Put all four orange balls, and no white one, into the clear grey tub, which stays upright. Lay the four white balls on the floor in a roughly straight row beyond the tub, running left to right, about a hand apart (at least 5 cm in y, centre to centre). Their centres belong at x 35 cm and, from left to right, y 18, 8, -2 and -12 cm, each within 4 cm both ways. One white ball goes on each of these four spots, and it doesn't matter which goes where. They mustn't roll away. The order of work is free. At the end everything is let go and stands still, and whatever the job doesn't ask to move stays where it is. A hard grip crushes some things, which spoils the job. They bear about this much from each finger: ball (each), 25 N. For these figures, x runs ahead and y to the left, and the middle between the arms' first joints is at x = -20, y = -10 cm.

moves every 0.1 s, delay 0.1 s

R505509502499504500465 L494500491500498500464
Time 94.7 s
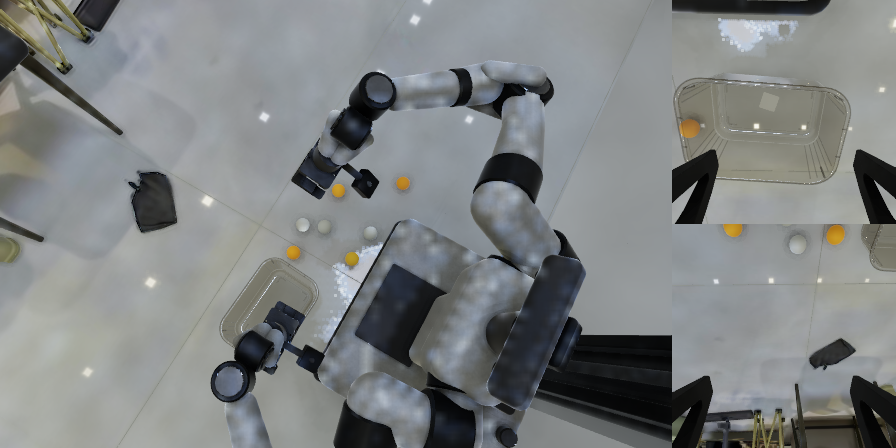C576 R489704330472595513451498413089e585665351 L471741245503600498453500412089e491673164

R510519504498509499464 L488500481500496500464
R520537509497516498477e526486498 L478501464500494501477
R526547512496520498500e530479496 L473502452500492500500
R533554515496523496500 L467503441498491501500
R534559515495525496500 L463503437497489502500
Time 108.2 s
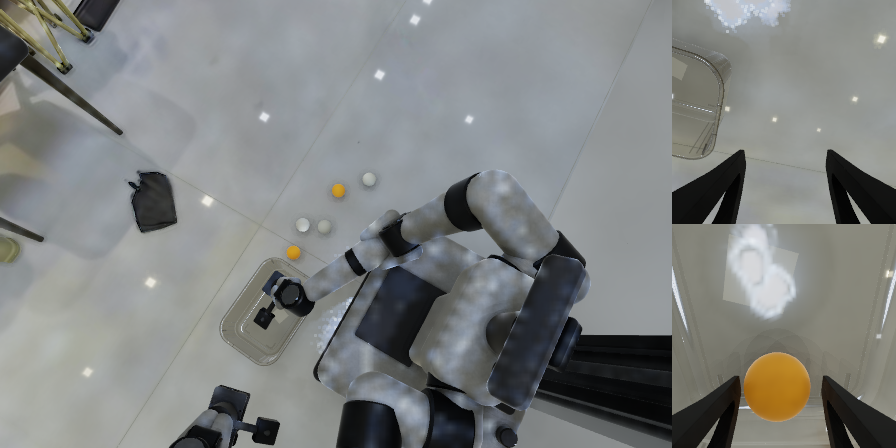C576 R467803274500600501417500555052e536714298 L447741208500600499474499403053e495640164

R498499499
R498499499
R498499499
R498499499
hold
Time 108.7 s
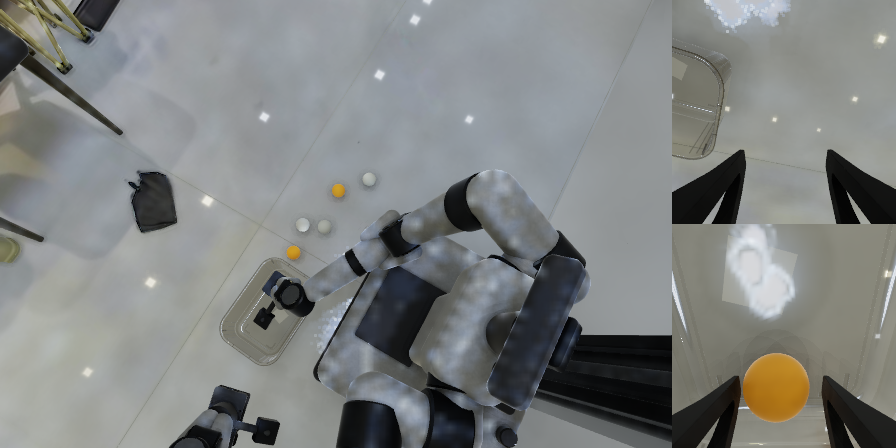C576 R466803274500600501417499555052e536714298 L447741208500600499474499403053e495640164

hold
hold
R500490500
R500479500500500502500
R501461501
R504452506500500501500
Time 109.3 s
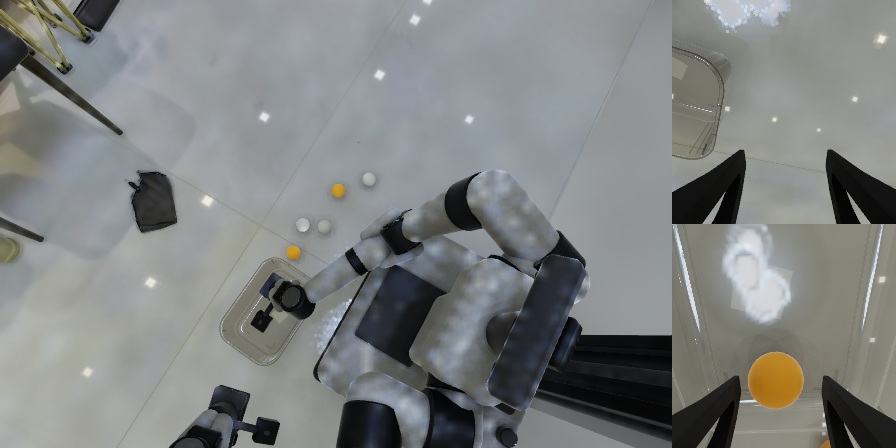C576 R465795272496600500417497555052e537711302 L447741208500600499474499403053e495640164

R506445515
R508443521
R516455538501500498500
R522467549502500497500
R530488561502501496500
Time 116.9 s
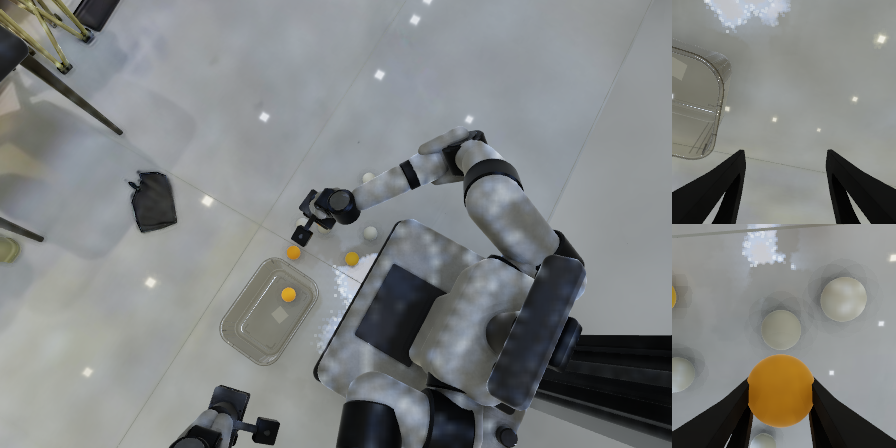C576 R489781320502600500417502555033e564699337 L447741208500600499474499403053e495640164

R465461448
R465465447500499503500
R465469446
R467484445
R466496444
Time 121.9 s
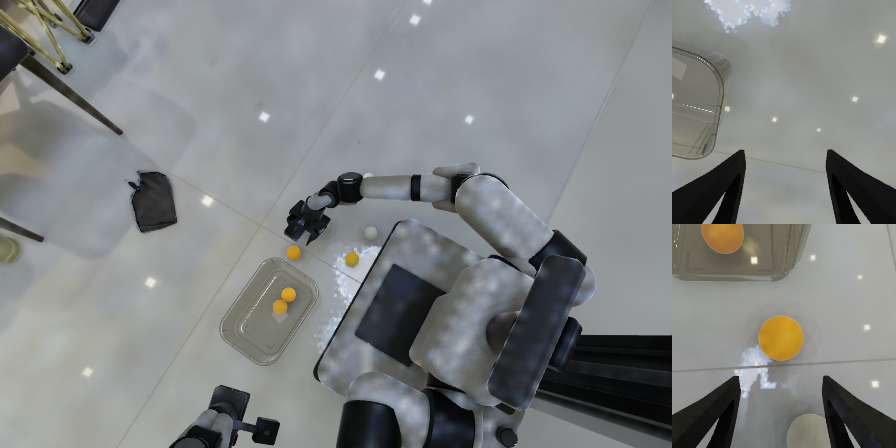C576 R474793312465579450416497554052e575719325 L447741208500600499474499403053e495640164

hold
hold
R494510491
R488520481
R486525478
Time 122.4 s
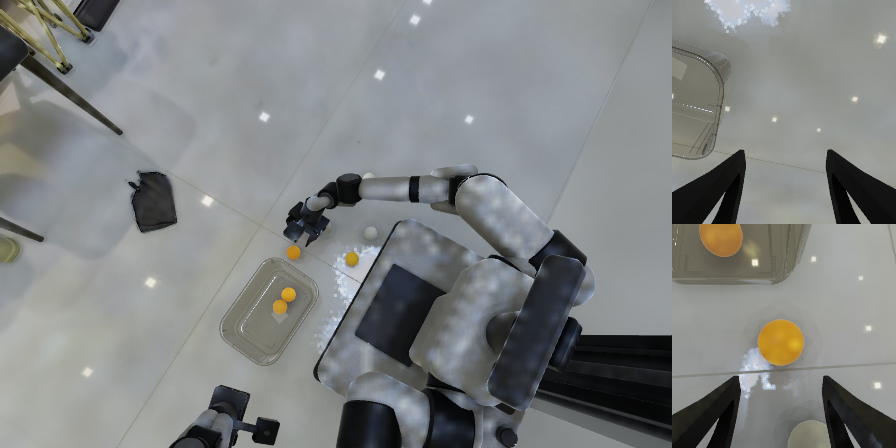C576 R473797309465579449417498555052e573720323 L447741208500600499474499403053e495640164

R486522479
R489515489
R492509493
R494502498501500501495
R497501500501500501495
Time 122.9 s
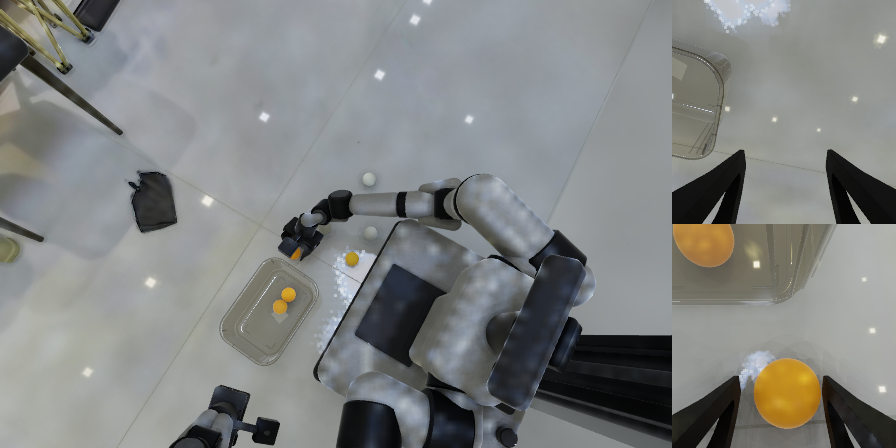C576 R469804302465578448416499555051e566723317 L447741208500600499474499403053e495640164

R499500501501500501494
R500500501501500501494
R500500502501500500495
R500500502501500500494
R500501501501500500494
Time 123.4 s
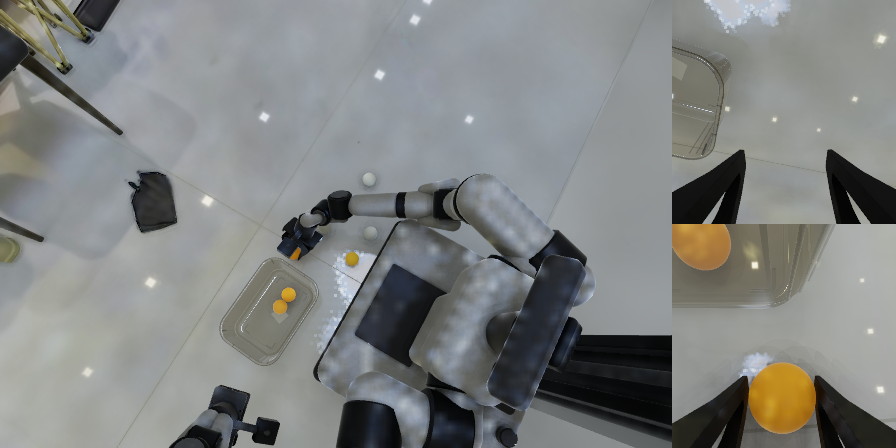C576 R469804303464578448417498555040e566723317 L447741208500600499474499403053e495640164

R500500501501500500494
R500500500500500500494
R500500500500500500494
R500500500500500500494
R500500500500500500495
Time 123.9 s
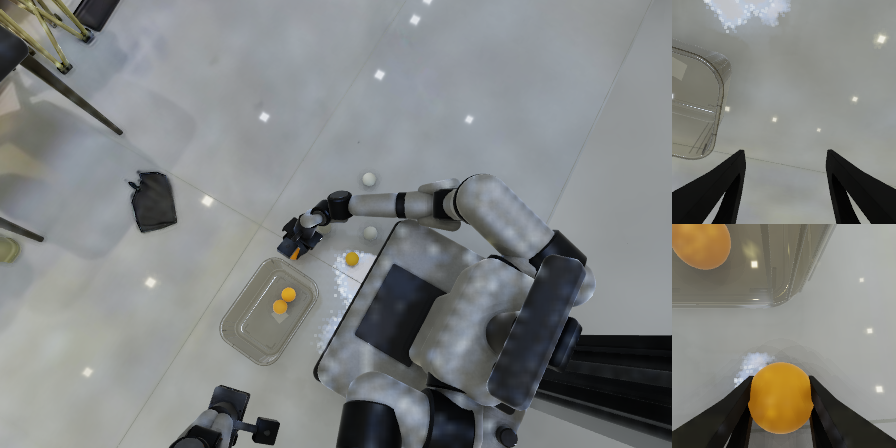C576 R469804303464578449417498555033e566723318 L447741208500600499474499403053e495640164

R500500500500500500495
R504492505500500500507
R507484510
R512477517
R517476520
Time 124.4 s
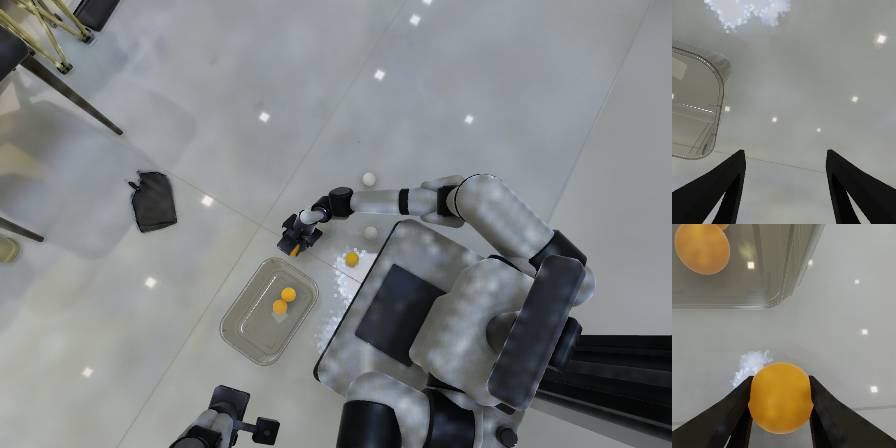C576 R469797306463578449417496555033e569721320 L447741208500600499474499403053e495640164

R513486513
R508498506
R506504499
R504503497
R504502497
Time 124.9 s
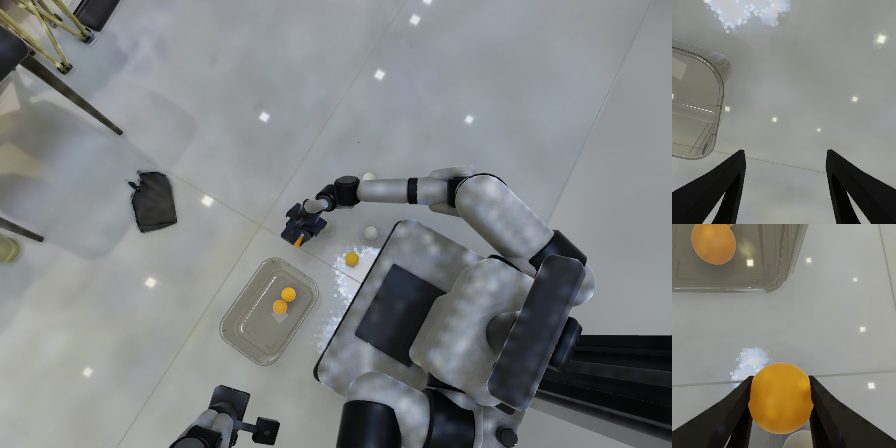C576 R472793310463578450417496555033e573719324 L447741208500600499474499403053e495640164

R503502498
R502501499
hold
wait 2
R499490497501500499500
R498480494502500499500
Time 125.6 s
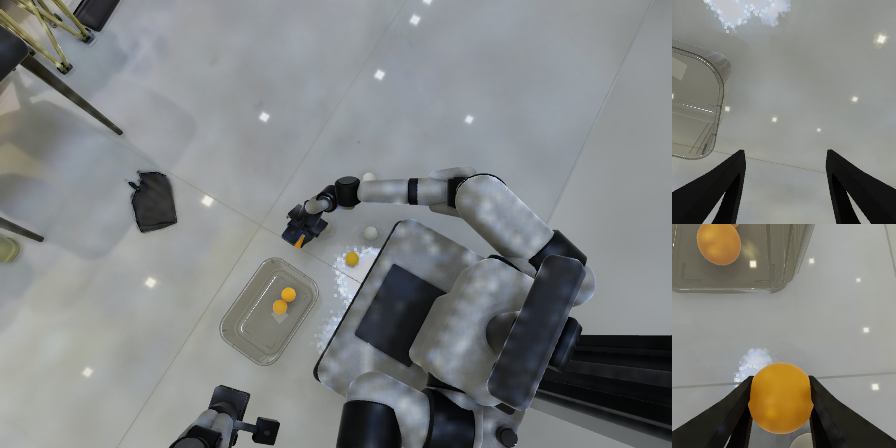C576 R473793309465579450417498556033e574719324 L447741208500600499474499403053e495640164

R493461488504500500500
R491451486505501500500
R488445483506500501500
R487447482507500500500
R484462471507500499500
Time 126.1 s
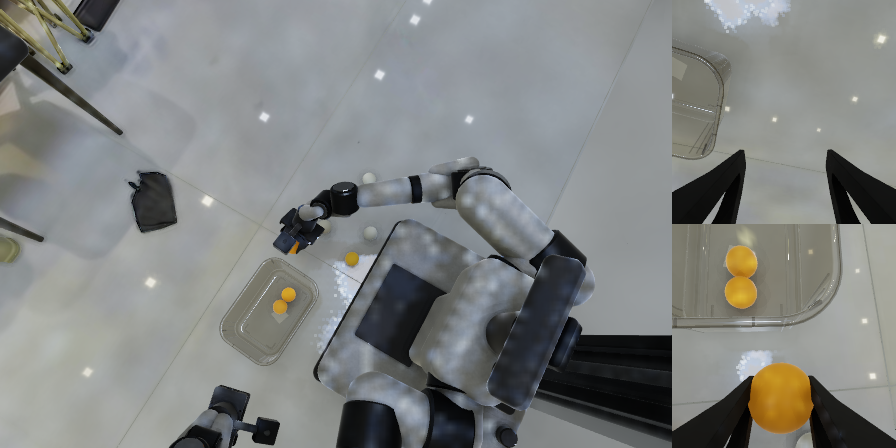C576 R470772299466583456417497556033e573716326 L447741208500600499474499403053e495640164

R479474462507500500500
R475497456506500501500
R475516457506501501500
R476533462507503501500
R477537459507502501500
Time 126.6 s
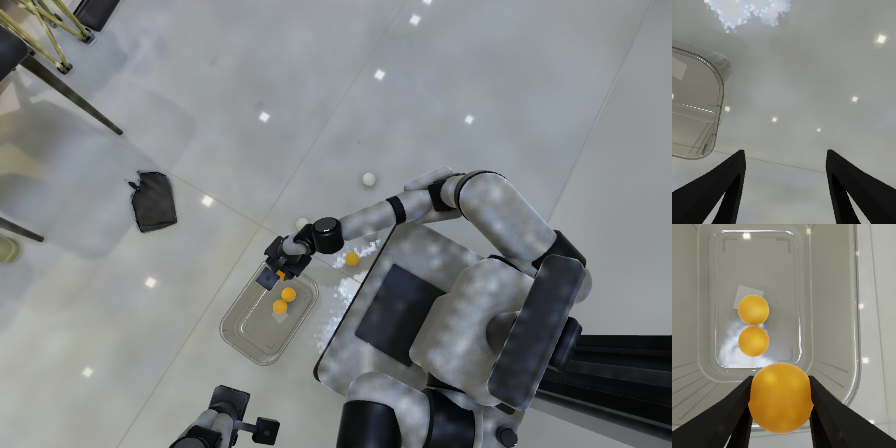C576 R462776280469589466418493556033e560717318 L447741208500600499474499403053e495640164

R476535453506501500500
R476533450506501500500
R476525455505501501500
R478522461503501501500
R484520478
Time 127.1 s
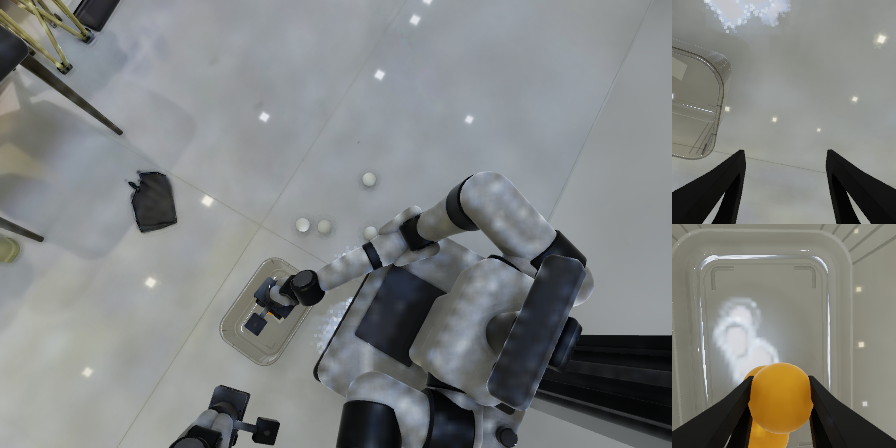C576 R455795259471593475418490557033e547721300 L447741208500600499474499403053e495640164

R490519490
R494515501
R497513502
R495507499
R493502500
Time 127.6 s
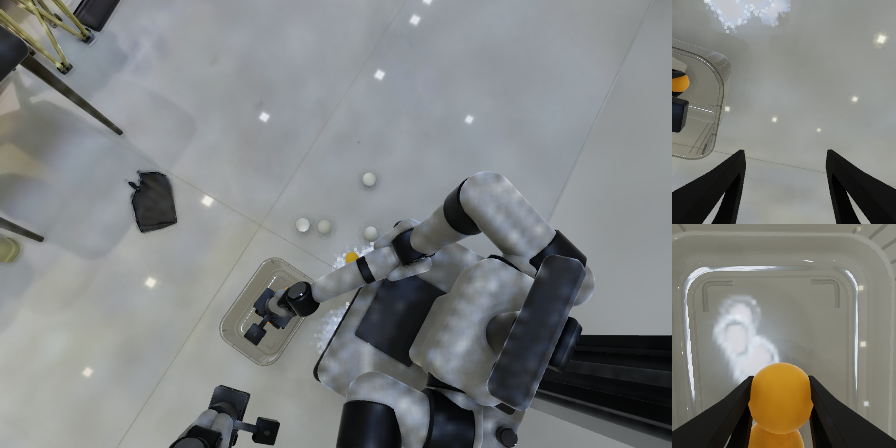C576 R454803257472593475418490557033e543722293 L447741208500600499474499403053e495640164

R493499501501500503521
R495499501501500502521
R495498501501500502514
R495498501
R495497501
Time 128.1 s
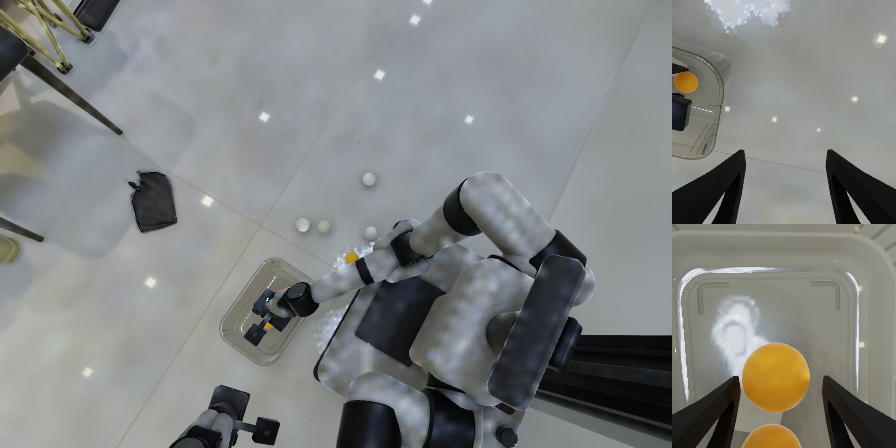C576 R454804257471593475418489557053e543721292 L447741208500600499474499403053e495640164

R495497500
R496498500
R497498500
hold
hold
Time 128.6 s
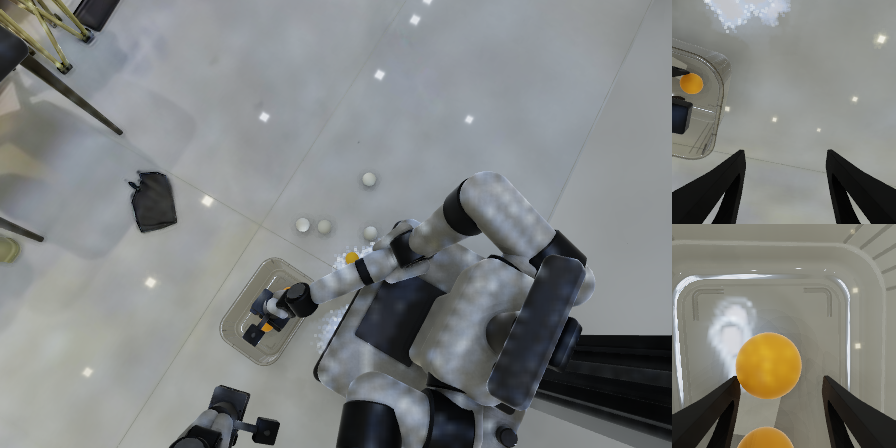C576 R452803256470592476418488557053e543721293 L447741208500600499474499403053e495640164

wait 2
R501491501
R500481501500501502500
R508470505501500501500
R518466512502499498500
R528466522503498494500
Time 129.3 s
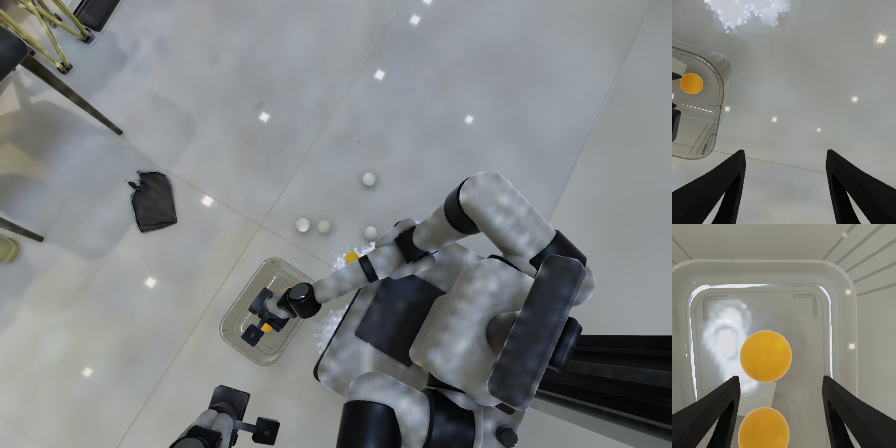C576 R454792258467592477419485557053e546721299 L447741208500600499474499403053e495640164

R534468528504497492500
R539467531504496490500
R541466532505496490500
R540467533505497491500
R540470533505497491500
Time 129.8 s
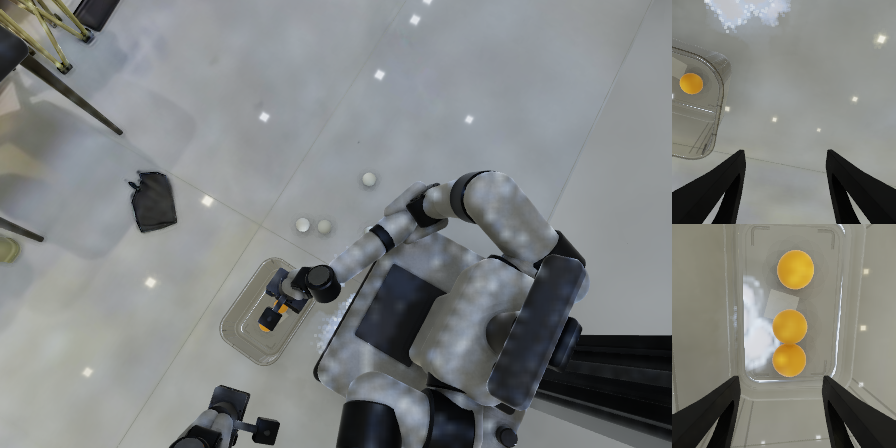C576 R472774271481597482415493551053e553713318 L447741208500600499474499403053e495640164

R545481535504497490500
R547490537504497490500
R551507539505497489500
R552518537505497489500
R549531533504496489500
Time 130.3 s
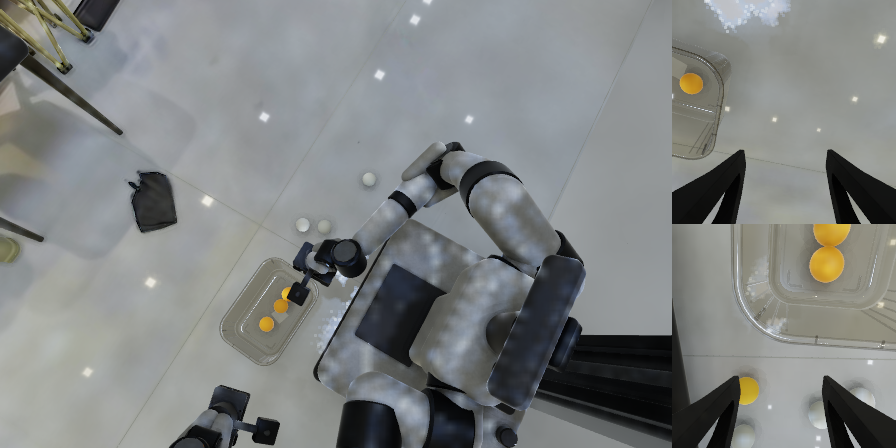C576 R493772289496599490412501547053e561702333 L447741208500600499474499403053e495640164

R545538529504496488500
R538538523503498490500
R533534518503498491500
R522523512502498494500
R515517510501499496500
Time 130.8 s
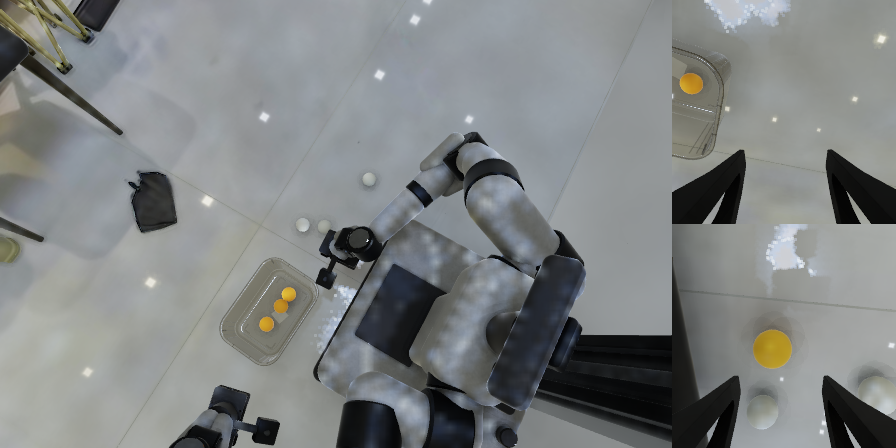C576 R508787300511599496410512543053e569700336 L447741208500600499474499403053e495640164

R509508504
R506504502
hold
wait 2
R503514499
R504529498
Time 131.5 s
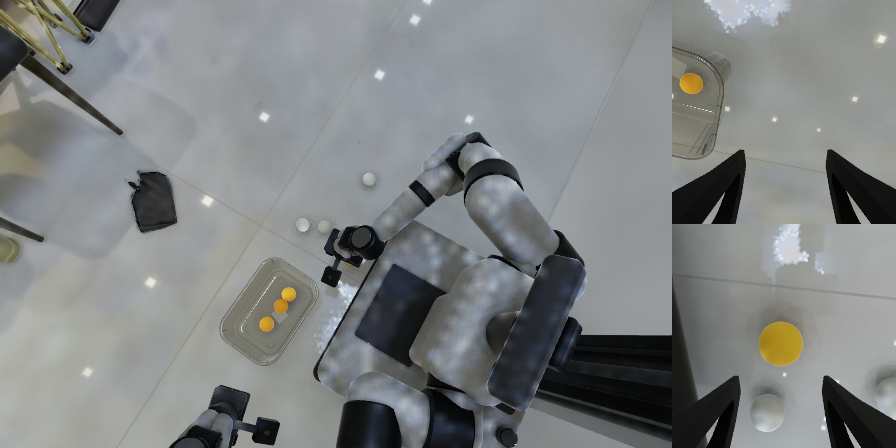C576 R510790301512599496410513542053e570702336 L447741208500600499474499403053e495640164

R507536497
R506532492
R501521495
R500513497
R498505497500499501495
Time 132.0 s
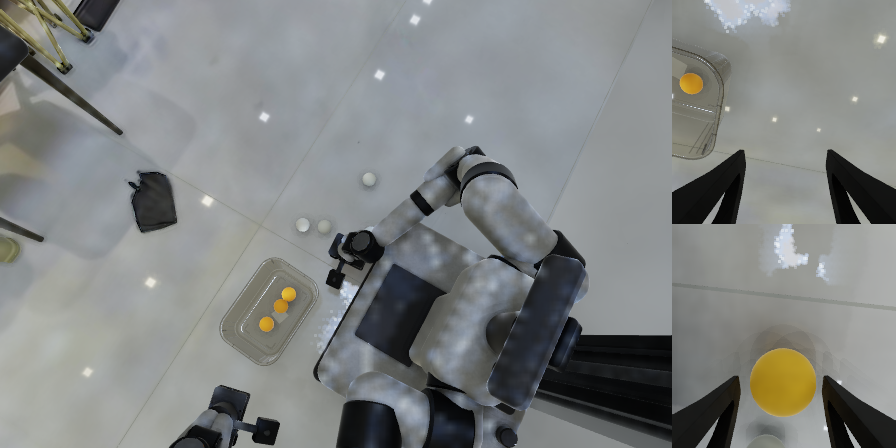C576 R514804300514599496411514543053e571707332 L447741208500600499474499403053e495640164

R498502498500499501495
R499500498500500500494
R500501498500500500494
R499500498500500500495
R500501498500500500494
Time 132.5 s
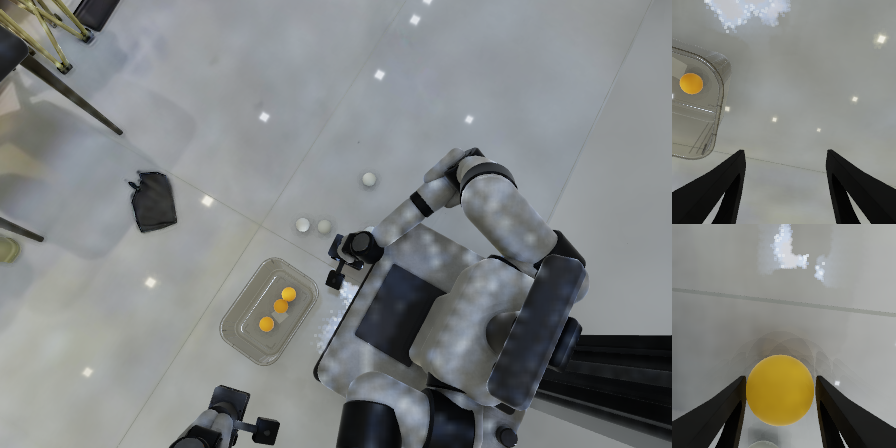C576 R513804300513599496410513542042e571708331 L447741208500600499474499403053e495640164

R500500498500500500494
R500500500500500500494
R500500500500500500494
R500500500500500500494
R500500500500500500494
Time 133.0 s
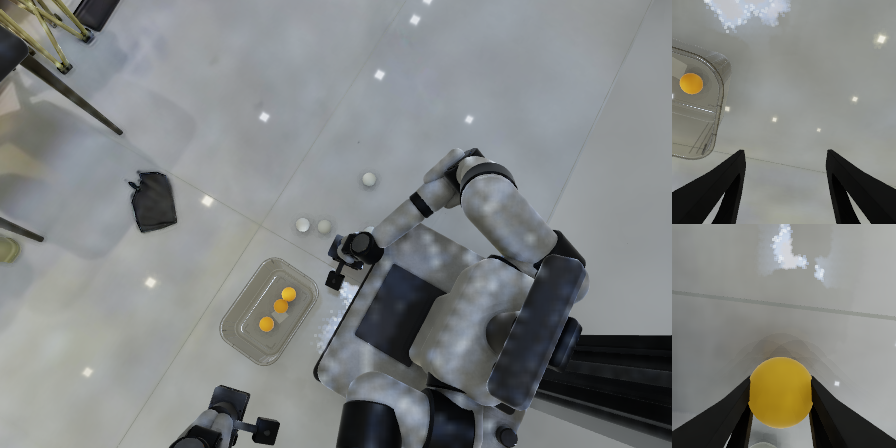C576 R513804300513599496410513542033e571708331 L447741208500600499474499403053e495640164

R500500500500500500495
R500500500500500500495
R499490500500500500507
R497480501
R495468500
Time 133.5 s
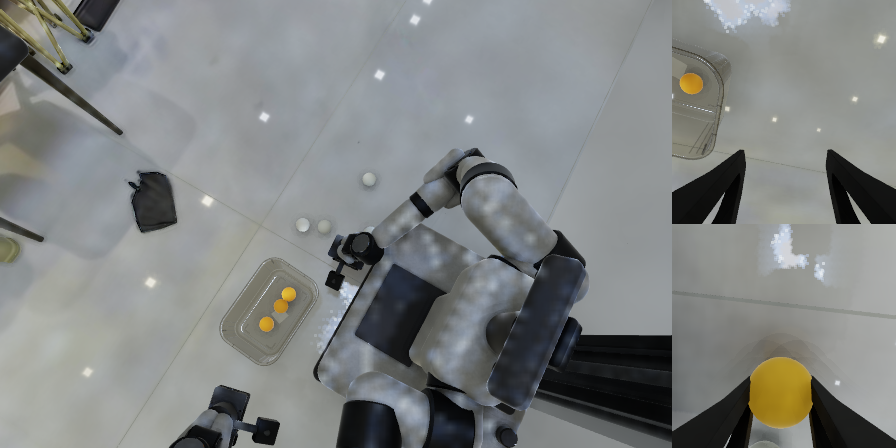C576 R512802299512599496410513542033e571707332 L447741208500600499474499403053e495640164

R494463506
R498476504
R501491503
R505500500
R505500500
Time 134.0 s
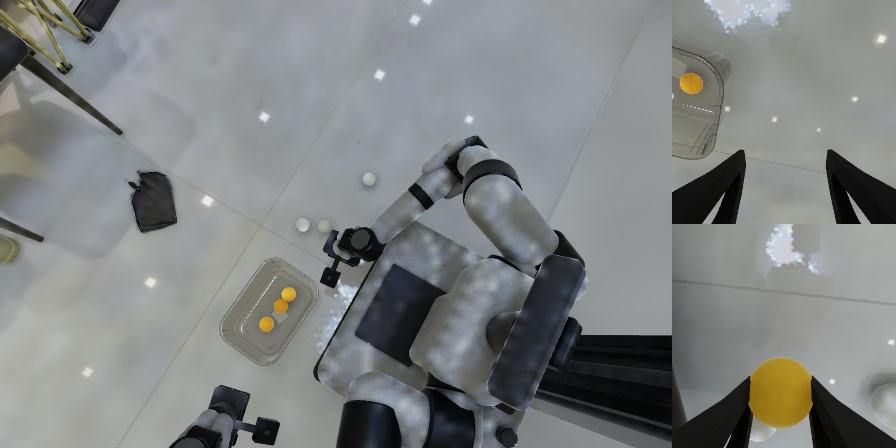C576 R509792301511599497410511542033e570702335 L447741208500600499474499403053e495640164

R504500499
R504500499
R503500500
R502500500
hold
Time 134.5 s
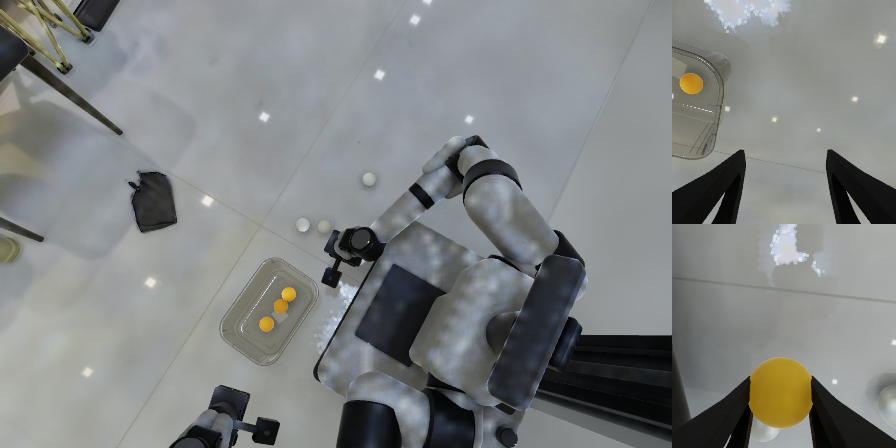C576 R510792301512599496410512542033e570702336 L447741208500600499474499403053e495640164

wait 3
R495491496499501500500
R490483491
R479468484497501502500
R470458479496502504500
R463452473496502504500
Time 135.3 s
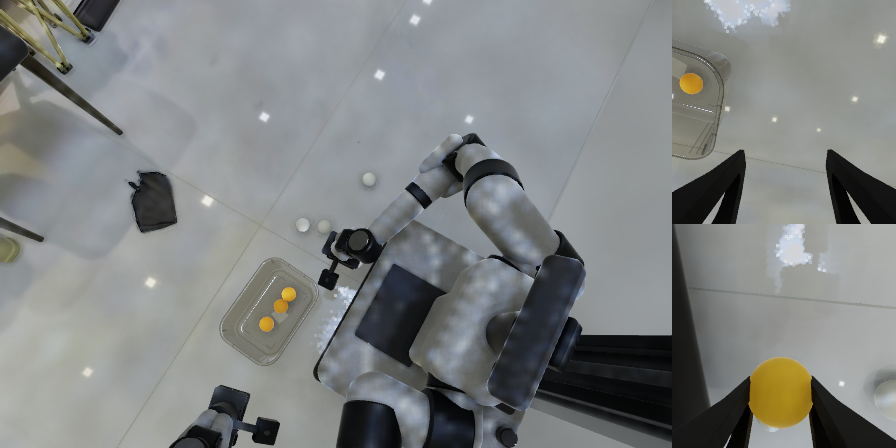C576 R506782295512599492412515544033e565700335 L447741208500600499474499403053e495640164

R461453471496503503500
R455462465495502504500
R451472461495502504500
R451493462496503503500
R453506462496503503500
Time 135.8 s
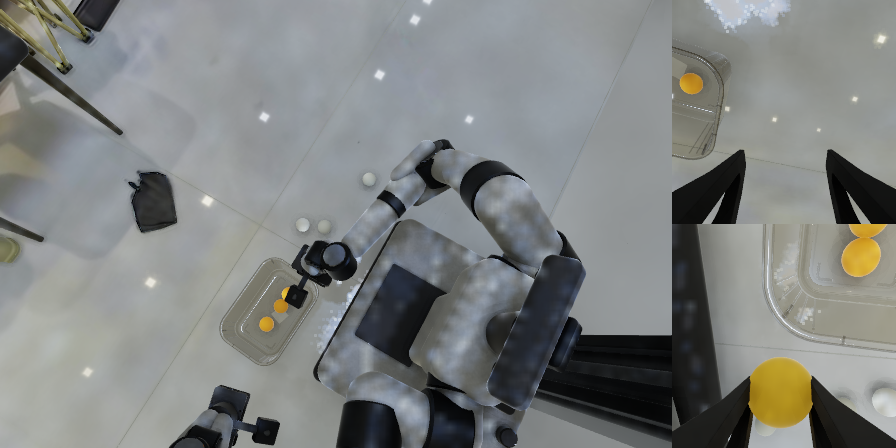C576 R486768279508599485413514548033e550700328 L447741208500600499474499403053e495640164

R457521462495503503500
R459529462495502504500
R459534464496503504500
R460535464496503503500
R465534467496502503500
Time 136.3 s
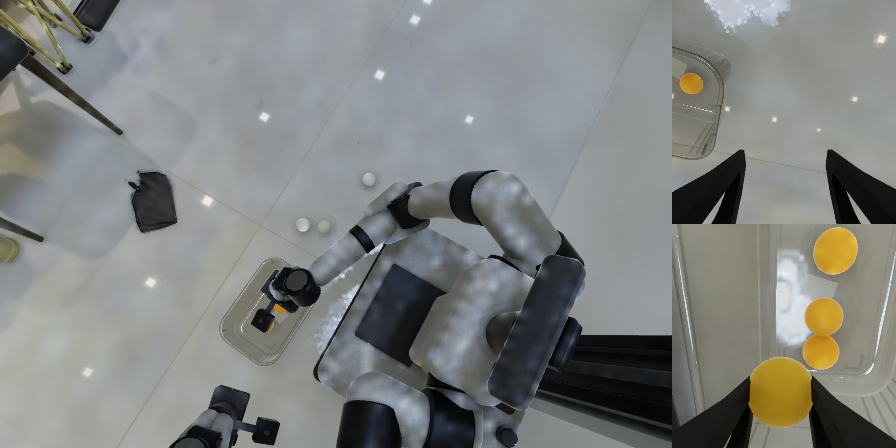C576 R468783264505597478416516552033e538709309 L447741208500600499474499403053e495640164

R471532472496502503500
R483528483497501502500
R493524491
R496518497
R497514499
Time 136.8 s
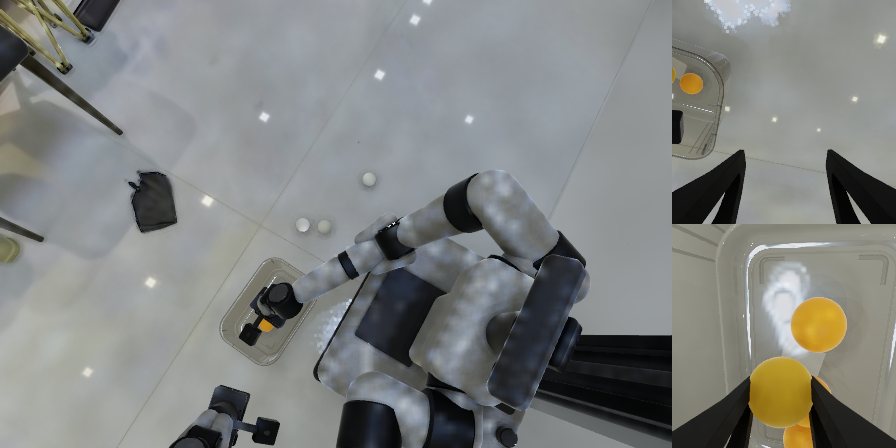C576 R461797257503596474417517553033e533713295 L447741208500600499474499403053e495640164

R496509499
R496506499
R496503499501500502521
R496501499501500502521
R496500499500500501514
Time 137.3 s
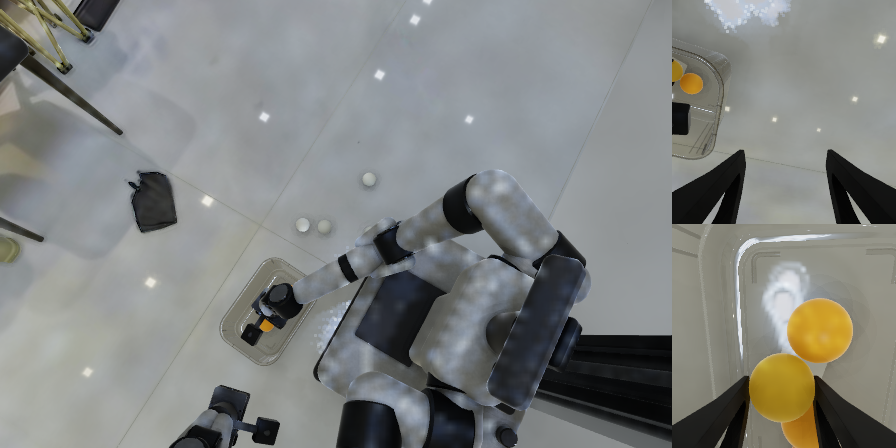C576 R461800256503597474417516553052e533713293 L447741208500600499474499403053e495640164

R497500500
R497500501
R497499501
R498499501
R498500500
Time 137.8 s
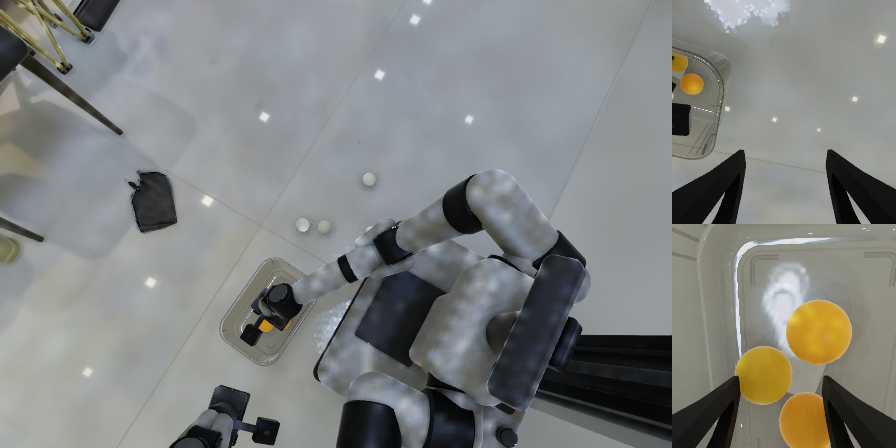C576 R461800256502597474417516553053e533713293 L447741208500600499474499403053e495640164

hold
hold
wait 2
R500490500501500502500
R500480500
R506468508500501503500
